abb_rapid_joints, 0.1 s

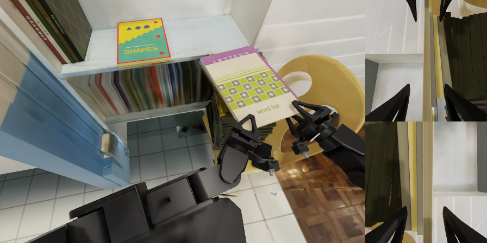R joints 0 61 43 -90 38 -36 -12, 492 -304 39, 80 59 0, 0 0 100, 49. L joints 12 -3 -69 94 -78 -5 -40, 445 -162 41, 87 -49 0, 0 0 -100, 49. Torso joints 60. Base. Camera 220 23 445, 50 0 -87, -1 -100 -1
T_ROB_R: MoveAbsJ [0.0,60.9,42.7,-90.5,37.8,-36.1,-11.6], vmax, fine, tool0;
T_ROB_R: g_MoveTo 49.1;
T_ROB_L: MoveAbsJ [11.9,-3.0,-69.0,94.0,-77.9,-5.3,-40.1], vmax, fine, tool0;
T_ROB_L: g_MoveTo 49.3;
Set_torso [60.0];
Set_base [0.0,0.0,0.0];

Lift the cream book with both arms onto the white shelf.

T_ROB_R: g_MoveTo 47.1;
T_ROB_L: g_MoveTo 46.9;
